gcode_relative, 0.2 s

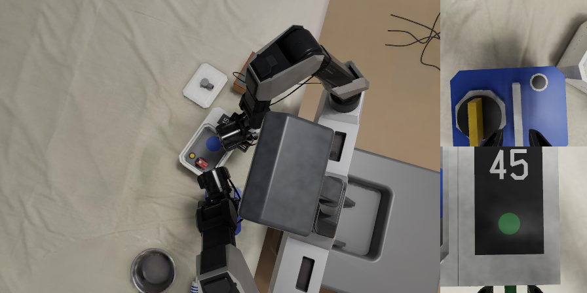R 212 -152 74, 2 0 -100, -32 -95 0, 25. L 222 79 152, 2 -1 -100, 21 -98 1, 20. Camera 235 71 1062, 5 -17 -98, -96 -28 0

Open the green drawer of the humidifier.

T1 G91 G1 X-0.8 Y1.2 Z-8.9 A0.1 B0.5 C0.0 S24.4
T2 G91 G1 X1.8 Y9.6 Z20.1 A-3.0 B-6.2 C-13.0 S28.2
